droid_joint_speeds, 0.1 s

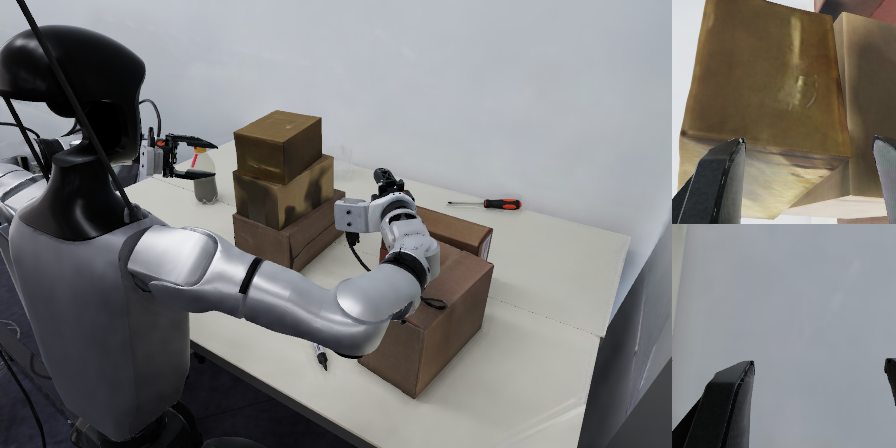R joints -37 -70 26 18 -21 -39 -4, 386 -175 237, 76 65 -2, -3 8 100, 42. L joints -22 92 -19 -9 -13 -40 -12, 297 128 243, 56 -81 -17, -31 -1 -95, 43. Camera -273 -499 595, 73 46 -51, 53 -85 1

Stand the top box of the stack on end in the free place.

[-0.15, 0.16, 0.08, -0.23, 0.03, 0.31, 0.25, 0.48, -0.19, -0.12, -0.05, 0.08, 0.05, 0.17, -0.15, 0.49]
